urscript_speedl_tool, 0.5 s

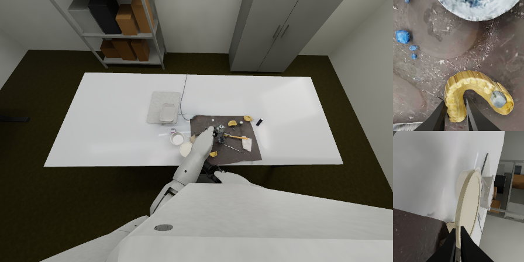R -15 823 132, -67 42 62, -31 -91 29, 5. L 84 881 240, 0 100 0, 23 0 -97, 21. Base. Head 0 69. Camera 893, 0 94 35, 100 0 0

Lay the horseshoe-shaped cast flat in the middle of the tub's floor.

speedl(in_tool([0.000, 0.000, 0.000, 0.00, 0.00, 0.00]), a=5) # right
rq_move(255) # right
speedl(in_tool([0.004, 0.008, -0.085, -0.03, 0.00, 0.00]), a=5) # left
rq_move(219) # left
set_base([0.000, 0.000, 0.000])
set_head([0.00, 0.00])
